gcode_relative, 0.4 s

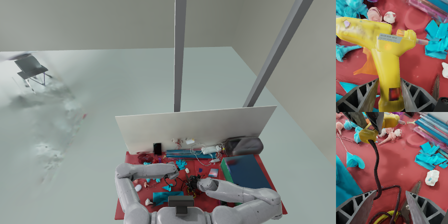R 309 -93 121, 41 49 -77, 77 -64 0, 40. L 357 35 113, 23 1 -97, 45 -89 10, 29. Camera -81 41 1311, 70 2 -71, 0 -100 -2

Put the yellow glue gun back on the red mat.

T1 G91 G1 X-8.3 Y-14.1 Z23.2 A0.0 B0.0 C0.0 S41.4
T2 G91 G1 X0.4 Y-3.4 Z3.4 A0.1 B0.0 C-0.8 S0.0
